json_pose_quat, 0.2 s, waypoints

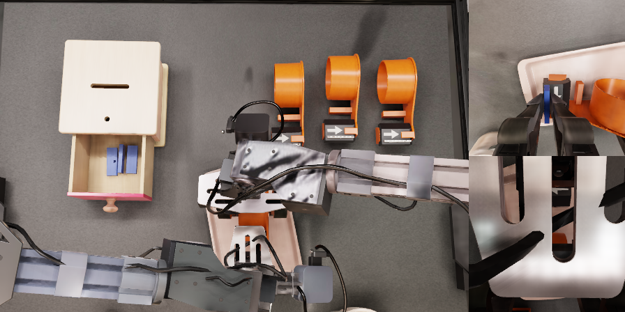R 34 -38 74, -18 -8 -98, 1 100 -9, 47. L -65 -29 59, 0 -10 -100, 100 1 0, 6. Camera 0 3 833, 16 -2 -99, 0 -100 2
{"right": {"position": [0.034, -0.038, 0.074], "rotation": [0.092, -0.007, -0.995, 0.043], "gripper": 0.047}, "left": {"position": [-0.065, -0.029, 0.059], "rotation": [0.036, 0.704, 0.708, -0.034], "gripper": 0.006}}

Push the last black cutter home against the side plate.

{"right": {"position": [0.034, -0.032, 0.074], "rotation": [0.089, -0.027, -0.995, 0.036], "gripper": 0.002}, "left": {"position": [-0.061, -0.042, 0.061], "rotation": [0.041, 0.702, 0.710, -0.038], "gripper": 0.000}}
